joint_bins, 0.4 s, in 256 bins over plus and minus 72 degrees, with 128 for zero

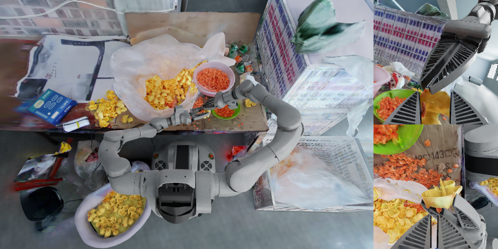R joints 40 -55 -148 -93 -108 3 -47, 552 -142 186, 14 65 -74, -98 20 -1, 10. L joints 28 38 103 -80 -87 -29 -32, 538 -154 158, 30 -95 4, -90 -27 33, 51. Camera -143 -42 1268, 46 1 -89, 2 -100 0

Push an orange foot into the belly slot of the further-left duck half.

127 127 127 130 127 126 127 20 128 128 128 128 128 128 128 88
